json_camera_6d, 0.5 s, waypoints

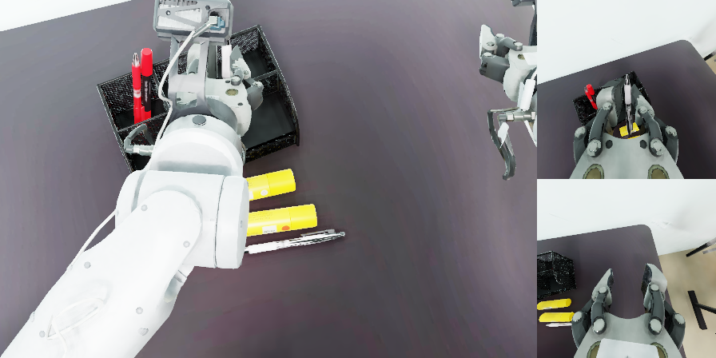R 267 -163 783, -9 -62 78, 99 -10 4, 51. L -46 -132 767, 9 -68 73, 100 7 -5, 10. Camera 914, 0 -29 -96
{"right": {"position": [0.267, -0.163, 0.783], "rotation": [-0.057, -0.775, -0.629, 0.994, -0.104, 0.037], "gripper": 0.051}, "left": {"position": [-0.046, -0.132, 0.767], "rotation": [0.016, -0.734, -0.679, 0.996, 0.071, -0.053], "gripper": 0.010}}

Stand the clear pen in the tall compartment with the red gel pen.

{"right": {"position": [0.266, -0.163, 0.783], "rotation": [-0.057, -0.775, -0.629, 0.994, -0.104, 0.037], "gripper": 0.050}, "left": {"position": [-0.143, -0.182, 0.761], "rotation": [-0.041, -0.441, -0.896, 0.999, 0.006, -0.049], "gripper": 0.000}}
